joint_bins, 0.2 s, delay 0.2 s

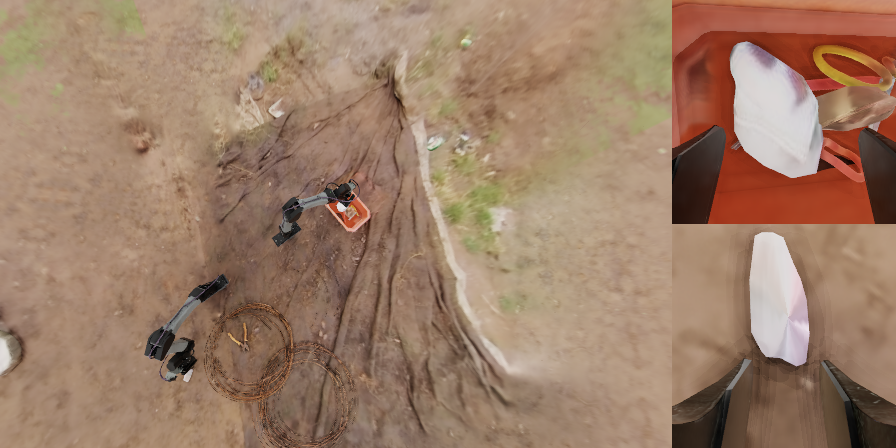R joints -54 143 66 51 0 0, 325 -750 27, 53 -72 -44, -80 -60 0, 39. L joints 81 113 87 -28 -3 -15, 75 792 207, 4 59 -80, 99 9 12, 79. Camera 384 466 1497, -16 12 -98, 61 79 0

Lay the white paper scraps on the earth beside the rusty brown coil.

135 113 129 114 128 128 118 129 137 116 144 129 129 233
